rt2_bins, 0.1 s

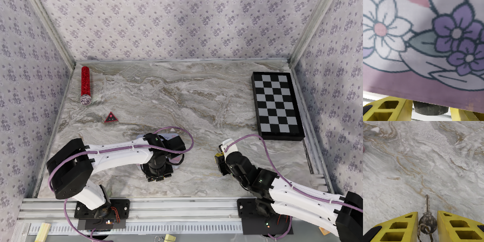R 196 -153 55, 73 35 -59, 43 -90 1, 16. L 111 93 43, -6 3 -100, 26 -97 -4, 31. Camera -175 0 952, 51 1 -86, 0 -100 -1

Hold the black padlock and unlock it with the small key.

0 120 134 128 129 128 130 226 128 128 128 128 128 128 255
